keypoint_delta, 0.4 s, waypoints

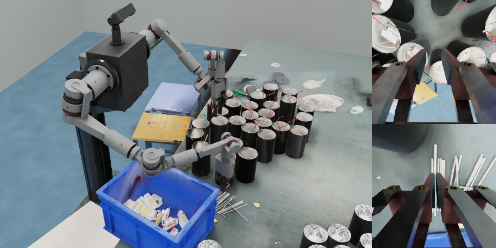R 176 1296 1357, 2 100 7, 72 4 -69, 2. L 163 1096 1703, -1 100 0, -72 -1 -69, 26. Camera 1347, 0 56 83, 100 0 0

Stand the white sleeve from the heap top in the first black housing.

R456360483539492537533492543 L500500500497500497503500503
